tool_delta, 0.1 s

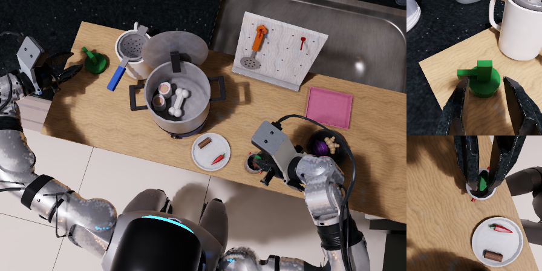R 122 753 141, -51 79 34, -56 -1 -83, 12. L -305 759 375, 70 35 62, 67 -1 -74, 36. Camera 848, 0 97 25, 100 0 0

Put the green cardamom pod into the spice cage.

R500500500500500500488 L500500500500500500501
